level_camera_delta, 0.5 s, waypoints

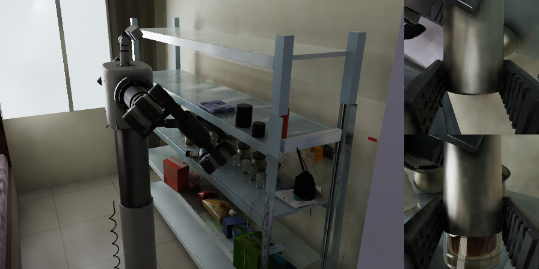R 159 811 1962, 55 23 80, 82 -2 -57, 40. L 174 777 1999, 66 30 -69, 41 64 66, 39. Camera 904, 0 34 94, 100 0 0

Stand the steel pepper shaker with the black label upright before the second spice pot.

R500505511493509503498 L497503501522520472488
